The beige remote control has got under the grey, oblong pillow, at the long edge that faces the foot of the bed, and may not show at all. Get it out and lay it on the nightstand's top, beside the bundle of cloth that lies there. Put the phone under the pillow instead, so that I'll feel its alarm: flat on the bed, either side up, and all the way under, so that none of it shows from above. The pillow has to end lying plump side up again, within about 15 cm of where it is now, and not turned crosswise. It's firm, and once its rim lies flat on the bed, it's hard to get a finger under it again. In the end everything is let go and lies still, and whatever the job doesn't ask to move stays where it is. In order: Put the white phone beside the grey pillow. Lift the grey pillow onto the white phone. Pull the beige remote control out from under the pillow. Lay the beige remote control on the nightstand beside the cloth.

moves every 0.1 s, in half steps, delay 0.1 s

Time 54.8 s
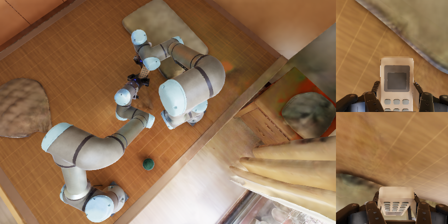C576 R460762378523565572405500530051 L464764391500600500595500469051

L500500500500500500460
L500500500500500500460
L500500500500500500460
hold
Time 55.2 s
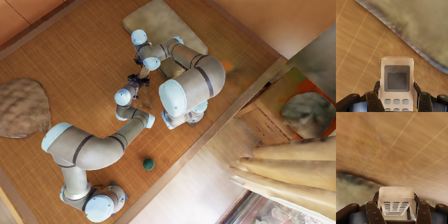C576 R460762378523565572405500530051 L464764391500600500595500469051

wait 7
R500500500500500500537
R500500500500500500537
R500500500500500500537
R502500500500500500528
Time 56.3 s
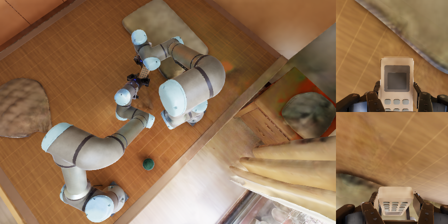C576 R460762378522565572405500530073 L464764391500600500595500469051

R502500500500500500515
hold
hold
hold
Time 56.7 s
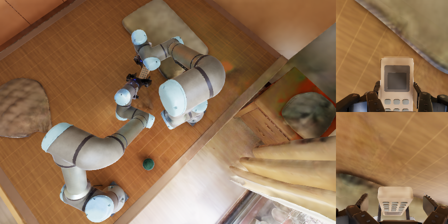C576 R460762378522565572405500530088 L464764391500600500595500469051

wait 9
R494472476
R479424430
R471404408
R480434440
R492478483
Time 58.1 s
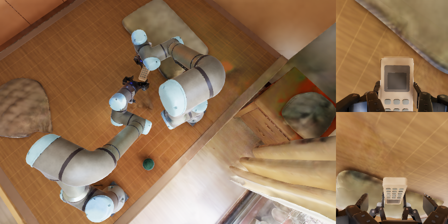C576 R457750366523566572405500530088 L464764391500600500595500469051

hold
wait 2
L511496507500506500490
L542486522502526500490
L590472541508554501490
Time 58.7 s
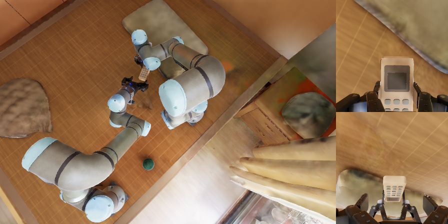C576 R457750366523565572405500530088 L466763392500600500594500465051

L638462553512582499490
L676456553516602498490
L699454541518616498490
L711458520520624498490
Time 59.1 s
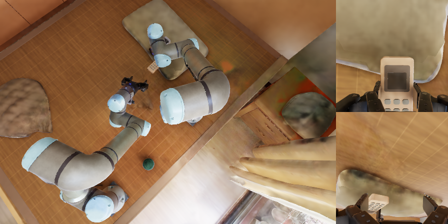C576 R457749366522565572405500530088 L494756401504600508559505419051

L707464496520628498490
L693474477520624498490
L667482462520614498490
L636490457518598496490
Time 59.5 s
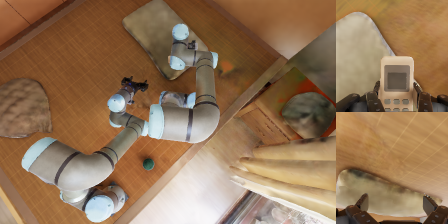C576 R457749366522565572405500530088 L530751398514598514486516402051

L601494460514576497490
L562498472508548497490
L527500485504522500490
L506500495500506500490
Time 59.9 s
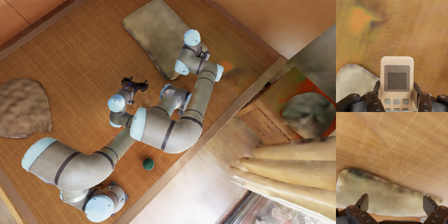C576 R457749366522565572405500530088 L543750393521597514453522415051

hold
hold
hold
hold
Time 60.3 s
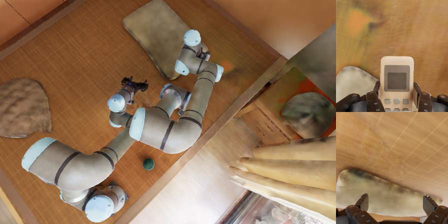C576 R457749366522565572405500530088 L543750393521597514452522415051

L509498505502504500490
L528492515500514502490
L557484529500528504490
L592478541501544508490
L627478548501558510490
L663478548501570510490
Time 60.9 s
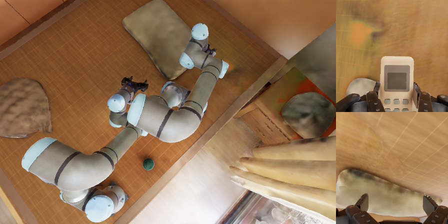C576 R457749366522565572405500530088 L558746399520598510432521429051

L695484539501578512490
L725492522503586512490
L751502498505590514490
L770514466505594512490
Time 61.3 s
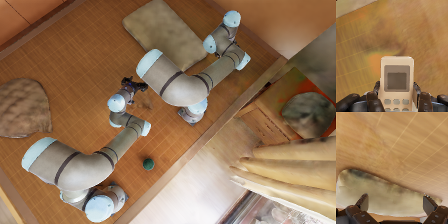C576 R457749366522565572405500530088 L596744404515599502405515473051

L778528429505596514490
L773542395505594512490
L758552364505592512490
L732562343505586510490
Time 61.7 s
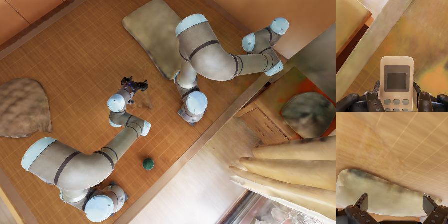C576 R457749366522565572405500530088 L645751388507600498405508531051

L700564330505578510490
L663564333505568508490
L626556349505556508490
L589546381505542506490
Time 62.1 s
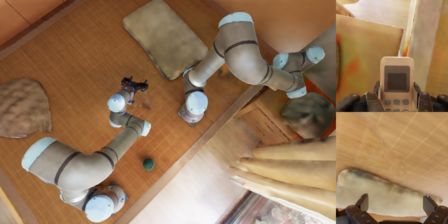C576 R457749366522565572405500530088 L677762358501600499428502569051

L553530423502526504490
L521516466500512502490
L505504491
hold
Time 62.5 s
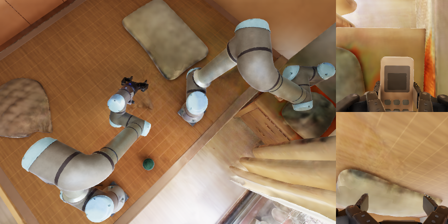C576 R457749366522565572405500530088 L684765348500600500436500577051

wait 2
L500538500
L496608500
L490638501
L490594501
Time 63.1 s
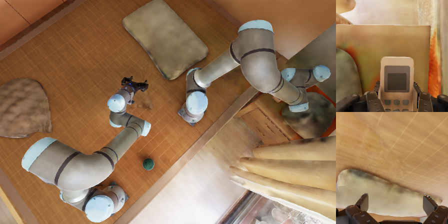C576 R457749366522565572405500530088 L683780348500600500436500577051

L496530500
hold
hold
hold
L500500500500500500536
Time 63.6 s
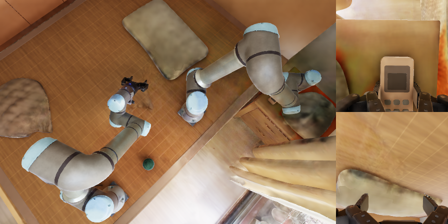C576 R457749366522565572405500530088 L683783348500600500436500577051

L500500500500500500536
L500500500500500500536
L500500500500500500530
L500500500500500500517
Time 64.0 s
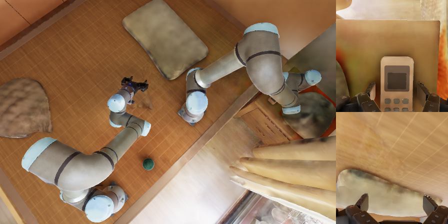C576 R457749366522565572405500530088 L683783348500600500436500577082

L500500500500500500505
hold
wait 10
L504464500
L508382499
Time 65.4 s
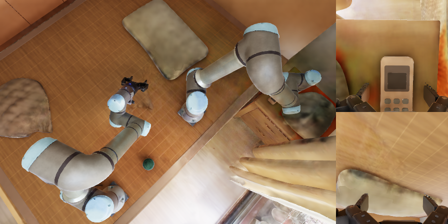C576 R457749366522565572405500530088 L683783348499600500436500577087

L504304500
L496308500
L494394501
L498468500
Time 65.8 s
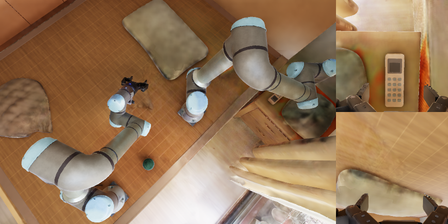C576 R457749366522565572405500530088 L683754348499600500436500577087

hold
hold
hold
hold
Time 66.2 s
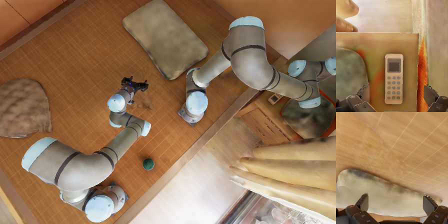C576 R457749366522565572405500530088 L683754348499600500436500577087

hold
hold
hold
hold
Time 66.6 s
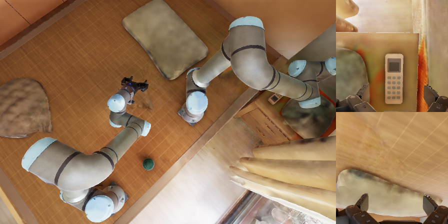C576 R457749366522565572405500530088 L683754348499600500436500577087

hold
hold
hold
hold
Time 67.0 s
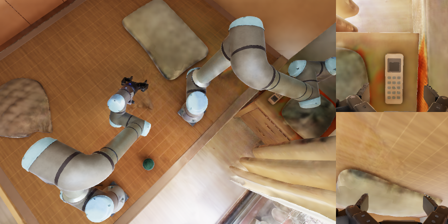C576 R457749366522565572405500530088 L683754348499600500436500577087

done
